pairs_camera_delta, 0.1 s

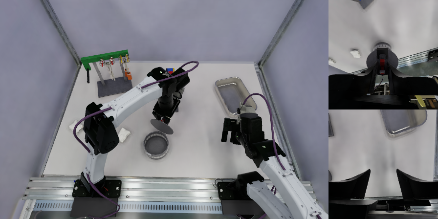R 308 107 810, 6 -24 97, 100 6 -4, 84. L -4 47 784, 6 46 89, 88 39 -26, 28. Camera 854, -1 -52 -85

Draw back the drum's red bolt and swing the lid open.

R: position x=+0 y=+0 z=+0 | L: position x=+6 y=-26 z=-11 rotation rx=+8.8 ry=+3.0 rz=-2.1 grip=-1
